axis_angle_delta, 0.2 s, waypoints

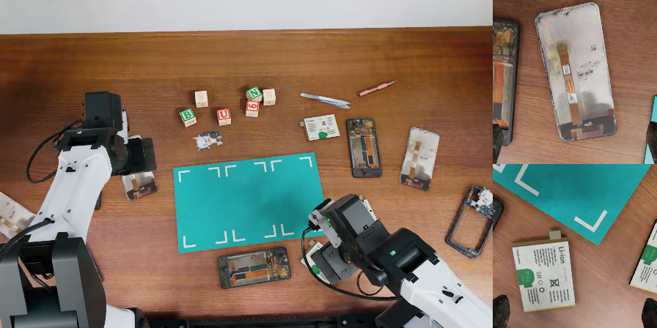R 163 -154 90, 24 9 -97, 59 -80 8, 86. L 350 281 98, 26 9 -96, 18 -98 -4, 92. Camera 37 46 907, 35 -3 -94, -3 -100 1

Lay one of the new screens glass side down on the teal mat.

right position: -0.1 2.1 0.0; rotation: -0.29 0.83 0.48 8.3; gripper: 8.1
left position: 3.0 0.7 -0.8; rotation: -0.41 0.72 0.56 10.5
